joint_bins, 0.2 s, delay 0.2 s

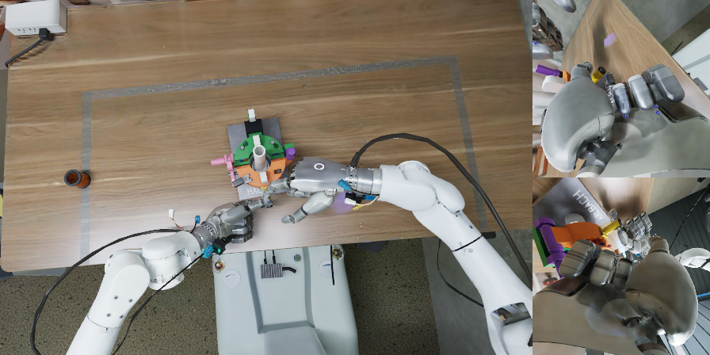R joints -42 -44 -32 -89 -1 41 36, 393 -2 143, -39 62 -68, -80 -59 -7, 45, tips -59 -133 237, -57 -187 236, -27 -142 136, -6 -143 132, 16 -145 128. L joints 56 43 20 -114 -92 57 29, 409 16 71, 8 -100 -2, 1 2 -100, 35, tips -50 147 227, -48 190 228, -21 153 128, -1 156 123, 20 157 118. Camera 347 29 888, 16 -2 -99, -11 -99 0

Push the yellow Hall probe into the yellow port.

128 128 128 128 128 128 128 127 128 128 128 128 128 128 128 128 128 128 128 128 128 128 128 132 129 127 124 128 127 129 96 128 128 128 128 128 128 128 128 128 128 128 128 128 128 128
